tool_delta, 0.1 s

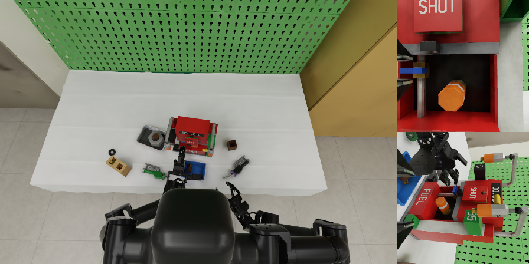R 137 1043 174, -52 17 84, 85 0 52, 55. L -70 1091 394, 16 0 99, 0 100 0, 23. Camera 1249, 2 91 42, 100 -2 0

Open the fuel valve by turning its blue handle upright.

R500500500500500500501 L497501513501499500499
